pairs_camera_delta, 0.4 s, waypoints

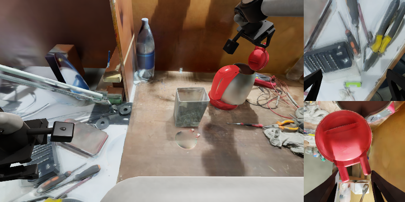R 410 -221 562, 73 36 58, -20 -69 69, 45. L -289 145 381, -6 70 71, 25 70 -67, 89. Base. Camera 557, 0 -70 -72

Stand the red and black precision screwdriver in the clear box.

R: position x=+4 y=+9 z=+14 rotation rx=-0.2 ry=+0.8 rz=-1.0 grip=-45 | L: position x=+0 y=+0 z=+0 rotation rx=+0.0 ry=-0.1 rz=-0.1 grip=+1 | base forward=+0 left=+0 turn_left=+0.0
